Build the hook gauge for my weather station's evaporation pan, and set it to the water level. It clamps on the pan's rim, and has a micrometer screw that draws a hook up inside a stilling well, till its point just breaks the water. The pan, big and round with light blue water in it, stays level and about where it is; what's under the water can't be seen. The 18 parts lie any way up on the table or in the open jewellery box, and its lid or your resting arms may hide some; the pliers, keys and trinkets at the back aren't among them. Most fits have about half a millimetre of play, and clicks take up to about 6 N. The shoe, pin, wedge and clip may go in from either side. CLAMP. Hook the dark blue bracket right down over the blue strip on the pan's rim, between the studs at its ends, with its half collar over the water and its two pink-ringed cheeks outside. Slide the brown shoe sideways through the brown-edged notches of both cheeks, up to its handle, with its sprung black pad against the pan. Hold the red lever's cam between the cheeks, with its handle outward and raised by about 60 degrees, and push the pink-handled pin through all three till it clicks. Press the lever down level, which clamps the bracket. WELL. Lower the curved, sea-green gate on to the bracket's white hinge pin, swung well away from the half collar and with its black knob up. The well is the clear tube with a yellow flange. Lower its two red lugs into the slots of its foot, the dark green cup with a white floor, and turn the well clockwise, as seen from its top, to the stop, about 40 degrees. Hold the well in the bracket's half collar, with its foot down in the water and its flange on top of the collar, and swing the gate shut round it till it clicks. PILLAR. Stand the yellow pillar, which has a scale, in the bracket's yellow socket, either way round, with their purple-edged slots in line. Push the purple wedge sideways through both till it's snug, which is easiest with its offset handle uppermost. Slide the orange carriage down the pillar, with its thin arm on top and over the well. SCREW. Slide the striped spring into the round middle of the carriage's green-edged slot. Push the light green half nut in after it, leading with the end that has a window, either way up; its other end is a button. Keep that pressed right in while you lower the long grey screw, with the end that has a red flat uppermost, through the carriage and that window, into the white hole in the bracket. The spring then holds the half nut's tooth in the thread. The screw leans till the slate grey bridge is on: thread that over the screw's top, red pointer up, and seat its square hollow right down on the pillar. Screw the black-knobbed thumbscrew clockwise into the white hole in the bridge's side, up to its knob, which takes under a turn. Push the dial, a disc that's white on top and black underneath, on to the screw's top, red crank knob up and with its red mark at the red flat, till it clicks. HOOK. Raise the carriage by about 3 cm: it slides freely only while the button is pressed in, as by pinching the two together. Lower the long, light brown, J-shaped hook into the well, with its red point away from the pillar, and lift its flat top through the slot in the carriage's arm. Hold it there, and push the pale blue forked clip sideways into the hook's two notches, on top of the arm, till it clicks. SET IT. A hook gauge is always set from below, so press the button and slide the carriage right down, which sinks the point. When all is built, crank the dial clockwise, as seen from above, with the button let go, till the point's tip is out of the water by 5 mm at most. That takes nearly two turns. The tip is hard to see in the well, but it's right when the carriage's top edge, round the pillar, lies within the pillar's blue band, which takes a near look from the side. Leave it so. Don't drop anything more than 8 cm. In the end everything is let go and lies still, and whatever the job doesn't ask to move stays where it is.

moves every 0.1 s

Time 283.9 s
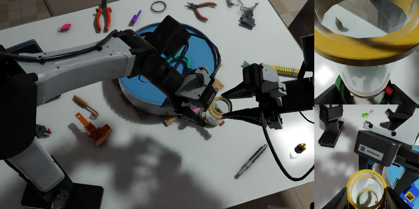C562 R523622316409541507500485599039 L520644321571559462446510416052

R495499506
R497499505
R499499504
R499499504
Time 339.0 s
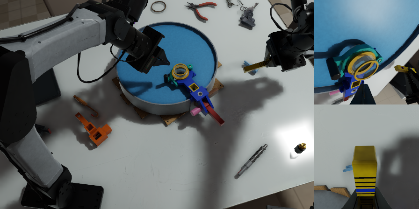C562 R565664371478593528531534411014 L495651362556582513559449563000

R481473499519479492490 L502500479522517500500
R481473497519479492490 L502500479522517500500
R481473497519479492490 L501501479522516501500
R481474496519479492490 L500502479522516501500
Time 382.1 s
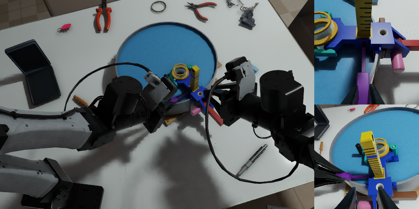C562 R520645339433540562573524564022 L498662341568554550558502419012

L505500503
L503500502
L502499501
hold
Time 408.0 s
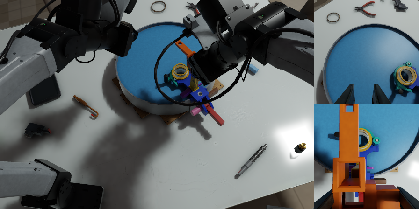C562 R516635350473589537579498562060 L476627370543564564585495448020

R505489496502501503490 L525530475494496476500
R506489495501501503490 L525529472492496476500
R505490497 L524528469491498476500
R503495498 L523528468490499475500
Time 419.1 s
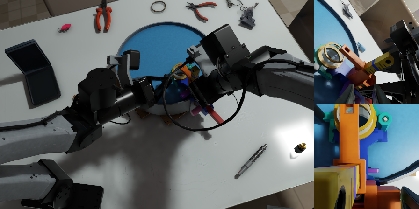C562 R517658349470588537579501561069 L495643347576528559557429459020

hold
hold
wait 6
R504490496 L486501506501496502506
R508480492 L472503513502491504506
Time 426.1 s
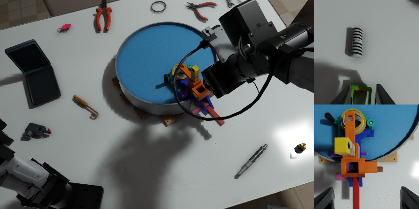C562 R524640345470588538579501561068 L360676332447573543563500577025

L488492499500498503500
L488491500501498503500
L492494499
L495497499
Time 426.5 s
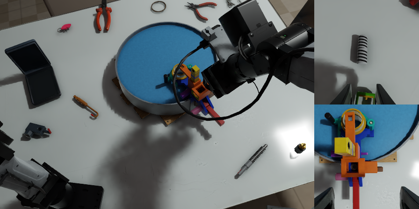C562 R524640345470588538579501561068 L358675332446572543562500578025

L497498500
L498499500
hold
hold
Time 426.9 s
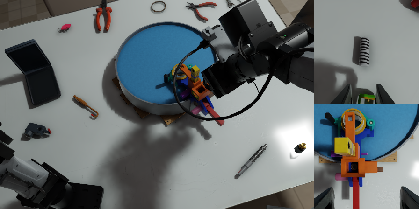C562 R524640345470588538579501561068 L357674331445572543562501579025

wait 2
L496504504500500500507
L493508507500500500507
L493511508
L495510507
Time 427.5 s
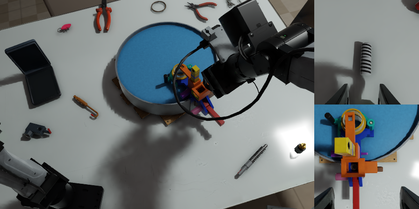C562 R524640345470588538579501561068 L354677333444571543562501579031

L498506505
L498505505
L498505505
L498506506
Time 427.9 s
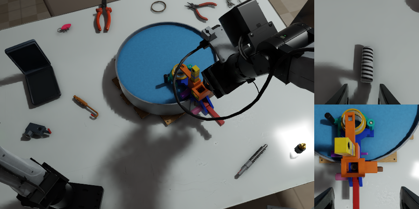C562 R524640345470588538579501561068 L353678334444571543561501579031

L498507506
L498506505
L500504504
L502502503
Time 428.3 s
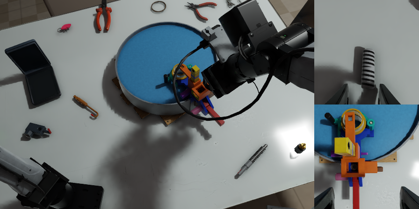C562 R524640345470588538579501561068 L352680335444571542561501579031

L502501503
L502501502
L502501502
L502500502
L502500502
L502501502
L502500501
hold
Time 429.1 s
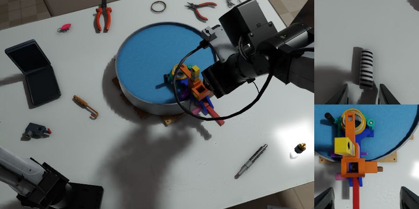C562 R524640345470588538579501561068 L352680335444571542561501579031

hold
L501500500500500500469
L501500500500500500469
L501500500500500500490
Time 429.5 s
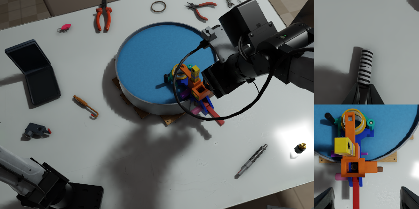C562 R524640345470588538579501561068 L352680335444571542561501579011

L500500500500500500490
L500500500500500500490
L501500500
hold
L500500499
L500500500
L500500500500501500514
L500500500500501500514
L500500500500501500511
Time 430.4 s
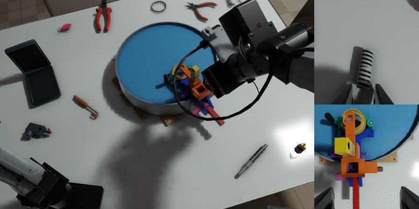C562 R524640345470588538579501561068 L352680335444571542561501579023

L500500499
hold
hold
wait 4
L498500501500506501509
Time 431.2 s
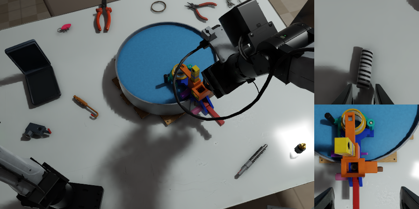C562 R524640345470588538579501561068 L352680335444571542562502579023

L496500502500513502509
L495500502501513502505
L496500504501510501500
L497499505501506501500
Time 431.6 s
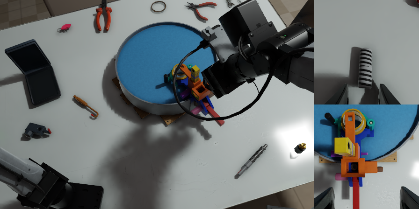C562 R524640345470588538579501561068 L351680335448571548569503572032

L497498504501503500500
L496499502
L496499502
L497501500
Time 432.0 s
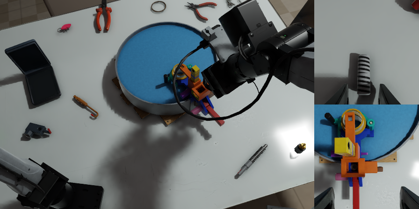C562 R524640345470588538579501561068 L351680336448570549571502571032

L500502499
hold
hold
hold
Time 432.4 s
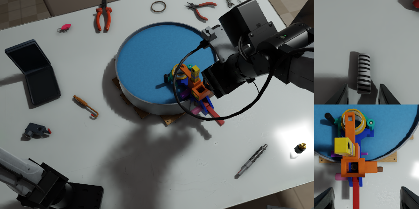C562 R524640345470588538579501561068 L351680336449570549571502571032

L499500500500500500469
L499500500500500500469
L500500500500500500489
L500500500500500500489
L500500500500500500489
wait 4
R493506494506499503500 L504488503500502500490
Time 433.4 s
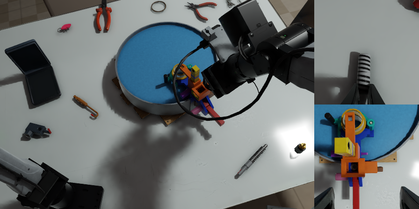C562 R524639346469586540579501561068 L351680336449571549571502571012

R486512489513499505500 L509476506500503500490
R488517480512500505500 L521473513502508499490
R491518477510500504500 L526471521505511500490
R495516480509501504500 L533475528506515499490
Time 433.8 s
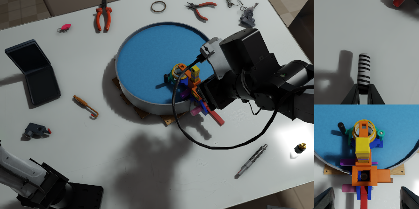C562 R519643342461576552578498562068 L357675338456574552575498566012

R498512485505502502500 L525482522505511500490
R498512484505502503500 L527483519505511499490
R497511484507502505500 L534485518504512498490
R498514479508501506500 L542484520504515497490
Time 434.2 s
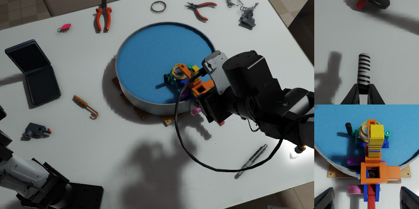C562 R518645338456567560579497561068 L366671344465573559582494556012

R500512484505501503500 L531488515504511498490
R502513483504501503500 L534491512504511497490
R501512482506501505500 L540492511503512495490
R502513477507501507500 L549491512503515494490
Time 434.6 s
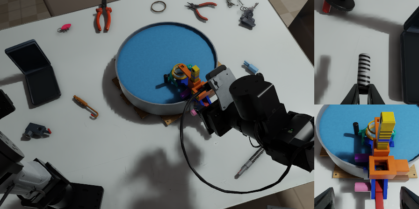C562 R518647334452559564579498561068 L375668348474573563588490547012

R502512483504501504500 L536494508503511496490
R503510490 L537496505503511496490
R501507496 L544498503501512494490
R500505496 L552497503501515493490
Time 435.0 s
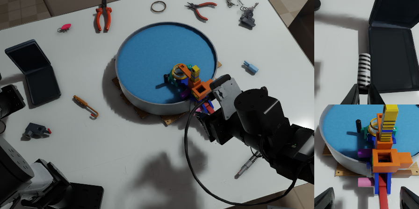C562 R519648330450554567579499561068 L387664351487572568593485534012

R500505496 L538498502502511495490
R499505496 L538499500502510494490
R500504497 L545501497500512493490
R500502498 L552500497500515492490
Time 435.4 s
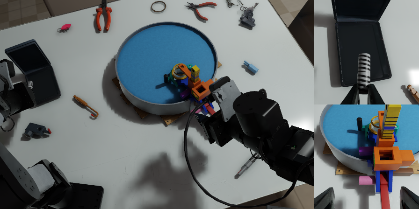C562 R518649330450555567579499561068 L397662352497572569595481523012

R500502499 L552499496501515492490
L553499493501515491490
L552500491500515491490
L551500490500515491490
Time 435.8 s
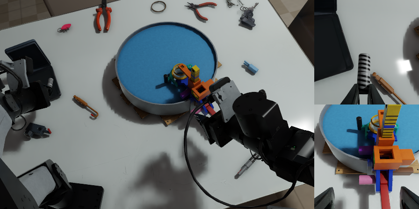C562 R519649329450555567580498560068 L412659352513571569597475507012

L551500488499515491490
L549501487499514491490
L548501485499515491490
L548502482498515491490
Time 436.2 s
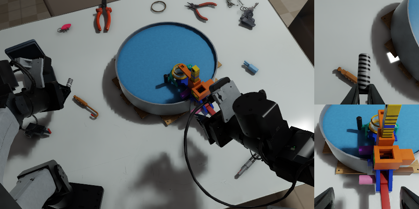C562 R519650329450555567580498560068 L428657350531569565594469489012

L545503481497515491490
L545503480497515492490
L545503478497516492490
L541503479497514492490
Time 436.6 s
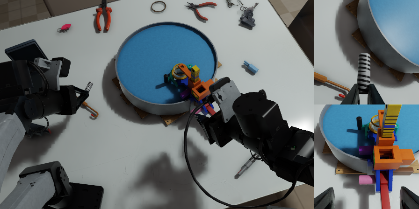C562 R519649329450555567580498560068 L442655345546567558589463473012

L541503477496515492490
L542504475494516492490
L537504476495514493490
L537503477495515494490
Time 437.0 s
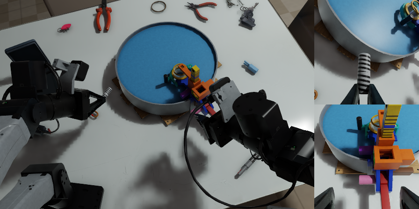C562 R519649329450555567580498560068 L454654340559566547581458459012

L540502476495516494490
L535503478495514495490
L536502481495514495490
L539501484496515496490
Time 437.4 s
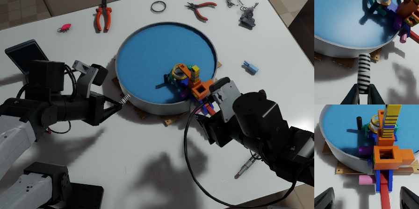C562 R519649329450555567580498560068 L466654334569564534570454446012

L537502485496514496490
L538501490497512497490
L541500495498511497490
L544500497499511498490
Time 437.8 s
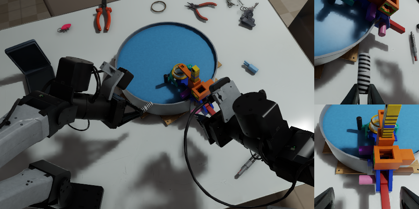C562 R519649329450555567580498560068 L480656331575563520558450436012

L528499499499505500490
L527502503500503500490
L531503507502502500490
L534505507502502500490
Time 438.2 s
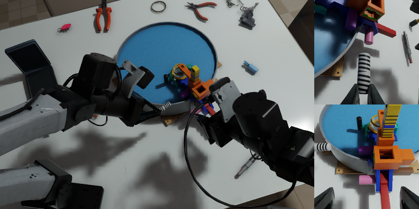C562 R519649329450555567580498560068 L491657331577562514553450431012

L527505505501501501490
L522503507
L519500509
L517499510
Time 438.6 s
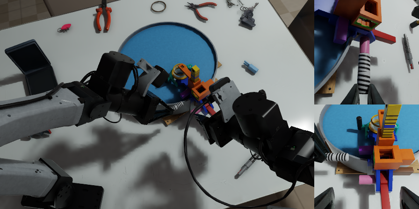C562 R519650329450555567580498560068 L497659333577563512552451430012

L515498508
L512498507
L509498504
L509497505
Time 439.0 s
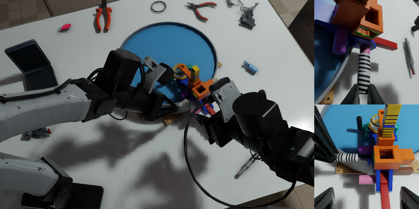C562 R519650329450555567580498560068 L500659335576563513552451431012

L509497505
L511497506
L511497506
L508497504
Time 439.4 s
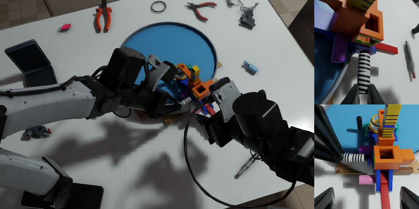C562 R519650329450555567580498560068 L502659337576563513553451431012

L506496503
L505496502
L505496501
L504498501
